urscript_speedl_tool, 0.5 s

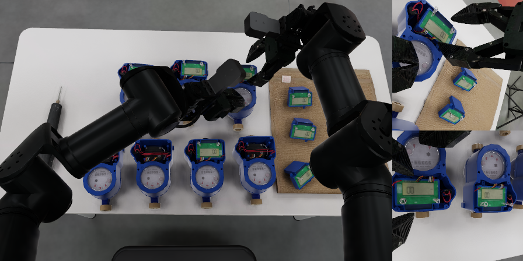R 174 844 470, -40 92 1, 2 -1 100, 59. L 146 842 380, 62 71 35, 49 1 -87, 0. Camera 958, 3 94 33, 100 -3 0

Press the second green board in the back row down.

speedl(in_tool([0.056, -0.014, -0.032, 0.00, 0.00, -0.01]), a=5) # right
rq_move(188) # right
speedl(in_tool([0.000, 0.000, 0.000, 0.00, 0.00, 0.00]), a=5) # left
rq_move(255) # left
